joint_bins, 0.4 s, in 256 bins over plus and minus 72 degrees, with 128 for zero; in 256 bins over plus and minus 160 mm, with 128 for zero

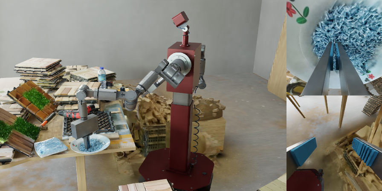R joints 92 -75 63 103 -11 -59 -143, 392 -378 -54, 72 -1 -70, -2 -100 -2, 74. L joints -127 -38 105 -56 -52 96 42, 345 719 28, -3 -4 -100, -40 -92 5, 4. Torso joints 83. Base. Camera -431 2032 868, 31 -89 -34, -94 -33 0

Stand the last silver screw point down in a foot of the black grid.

128 128 128 128 128 128 128 255 126 129 128 125 127 133 124 0 128 128 128 128
